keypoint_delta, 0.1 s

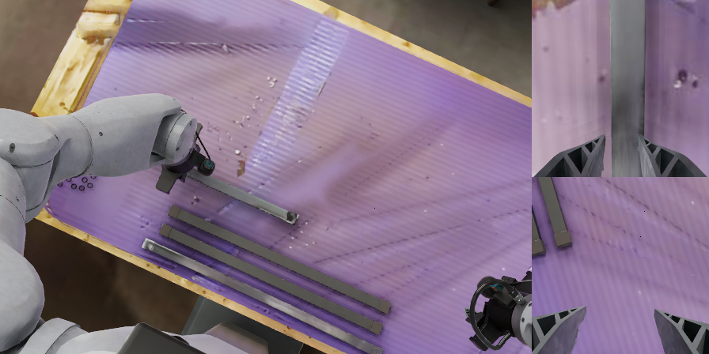R 350 1058 -9, -19 97 18, 69 0 72, 41. L -158 1208 246, 5 100 -4, -42 -1 -91, 20. Camera 1247, 0 98 19, 100 0 0

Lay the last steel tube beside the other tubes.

R500500500497500497504500504 L501484502509501519492500483
